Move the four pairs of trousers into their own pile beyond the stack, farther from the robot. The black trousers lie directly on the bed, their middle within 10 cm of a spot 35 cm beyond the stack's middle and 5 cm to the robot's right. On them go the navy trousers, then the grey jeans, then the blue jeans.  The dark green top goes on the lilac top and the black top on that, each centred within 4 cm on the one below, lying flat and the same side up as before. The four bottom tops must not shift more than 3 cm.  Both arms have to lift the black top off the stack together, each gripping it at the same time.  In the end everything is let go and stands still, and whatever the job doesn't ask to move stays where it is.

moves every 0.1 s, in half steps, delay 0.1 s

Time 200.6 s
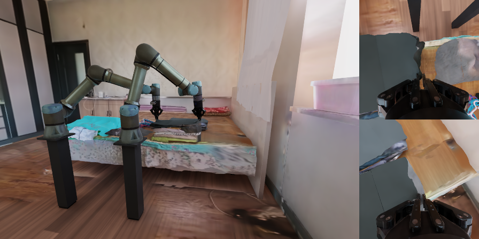C510 R548557572513597518580500440009 L449562607499600500404500528011

R501506498 L501508498
R501508498 L501508498
R502508500 L501508498
R500508500 L500510500
R500508500 L500508500
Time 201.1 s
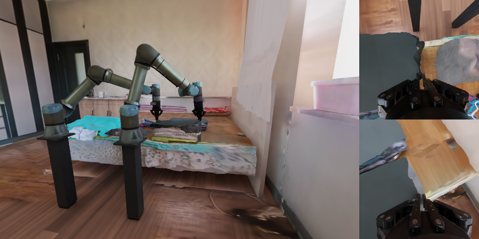C510 R549558572513597518580500440009 L449563607499600500404500528011

R500508500 L502510500
R500508500 L502508500
R502508500 L502508500
R502506500 L502506500
R500504500 L502504500
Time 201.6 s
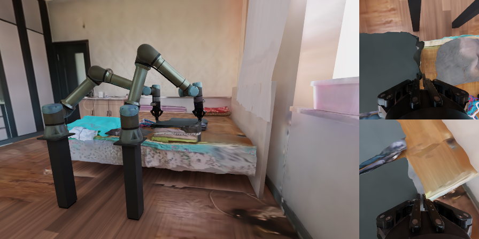C510 R549559572513597518580500440009 L449564607499600500404499528011

hold
hold
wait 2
R500500500500500502516 L500498500500500500516
R500496500500500502516 L500494500500500500516
R497448497499500502534 L500456500500502500529
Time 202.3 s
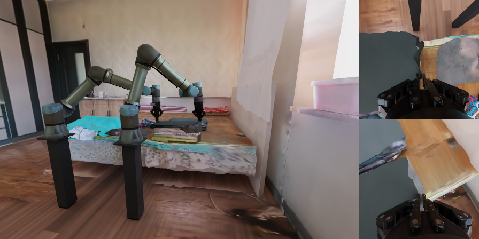C510 R549558572512598518580501441022 L449564606499600500404499528024

R497402495496500501524 L500420500500502500518
R483370498494498501518 L494392501503508503518
R468376506493498504507 L486394503504512507506
R444386516491498506500 L466404511504516509505
R429394522491500506500 L448410515504514507500
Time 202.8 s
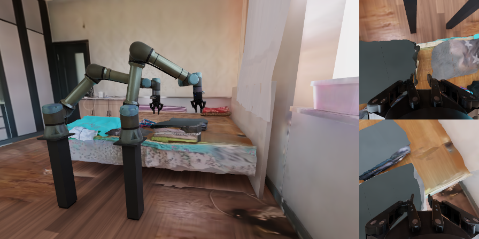C510 R542532573508599513581501442044 L445543607494600502407494536045

R418402525493498504500 L435416519504514507500
R417400523493498504500 L431418519504512507500
R419400522493498504500 L431422521504512507500
R419400522491500504500 L431422521504512507500
R417402523493500504500 L431422521504512507500
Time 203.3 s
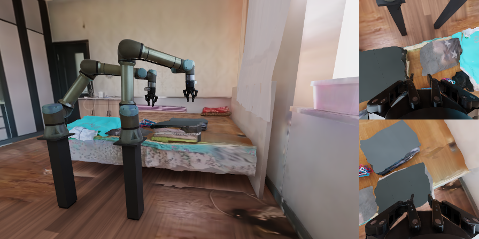C510 R524512578504600508582501443044 L432527611489599505411488544045

R417400523493498504500 L431420519504512507500
R417400523493498506500 L431420519503512505500
R417400523491498506500 L431420519504514507500
R417402523491500504500 L431420519504514507500
R417402523493498504500 L433420519504512507500
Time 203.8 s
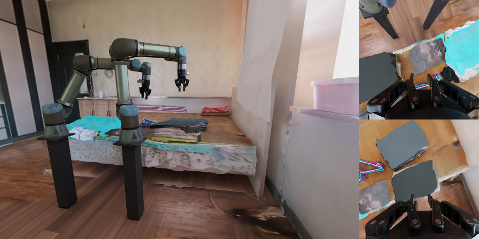C510 R505490583499600501583501444044 L416510615484598510417481553045

R448436515 L456448513503506503500
R479472505 L481476507
L499496502
L498496500
L498496500
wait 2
L494506508
L483530521
L465564542
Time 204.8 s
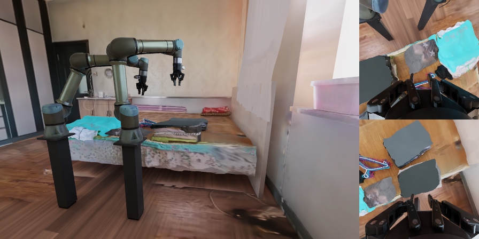C510 R499482585499600499583501444044 L409506619483598511419479555045

L445598559
L421624571
L395642574
L371654570
L350658560
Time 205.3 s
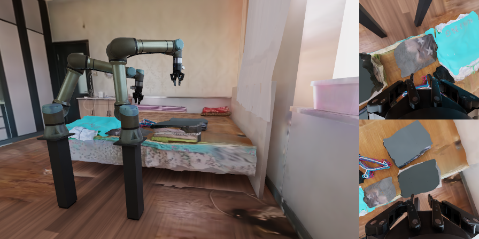C510 R499482585499600499583501444044 L391533633483598511419479555045

L337656547
L328646531
L330630512
L341610499
L361588489
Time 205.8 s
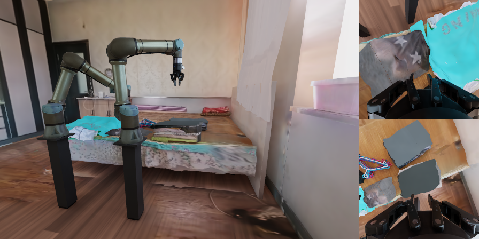C510 R499482585499600499583501444044 L353566639483598511419479555045

L393566486
L433540488
L472516495
L494502500
hold
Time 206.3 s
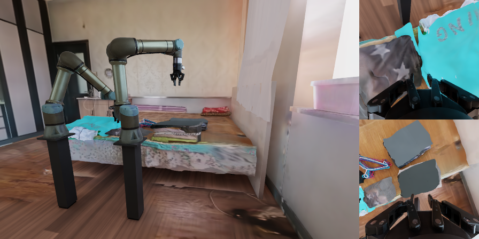C510 R499482585499600499583501444044 L338575637483598511419479555045

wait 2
R498510507
R489536530
R472574561
R450614589
R423646606
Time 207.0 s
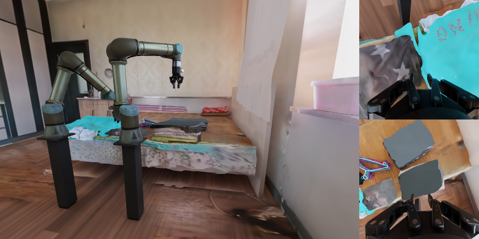C510 R494494594499600499583501444044 L338575637483598511419479555045

R394672613
R364692608
R336702593
R313704568
R299698538
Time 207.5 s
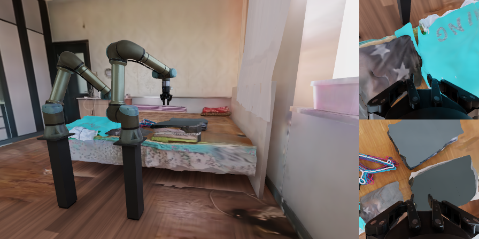C510 R462537617499600500583501444044 L338575637483598511419479555045

R298684508
R308664482
R330638464
R359612455
R394580456
